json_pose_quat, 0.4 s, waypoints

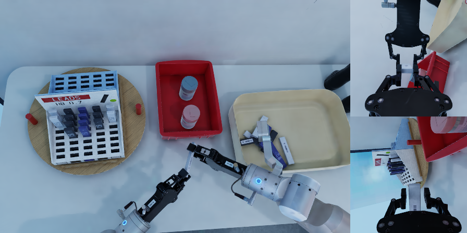R 477 76 154, 50 78 -38, -15 -36 -92, 31. L 416 110 152, 67 -72 17, -15 -36 -92, 19. Camera 300 203 868, 35 -10 -93, -3 -99 10
{"right": {"position": [0.477, 0.076, 0.154], "rotation": [0.529, -0.805, 0.205, -0.174], "gripper": 0.031}, "left": {"position": [0.416, 0.110, 0.152], "rotation": [0.149, -0.342, 0.548, -0.749], "gripper": 0.019}}

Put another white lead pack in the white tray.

{"right": {"position": [0.462, 0.049, 0.166], "rotation": [0.528, -0.805, 0.204, -0.177], "gripper": 0.032}, "left": {"position": [0.391, 0.126, 0.154], "rotation": [0.150, -0.362, 0.539, -0.745], "gripper": 0.007}}
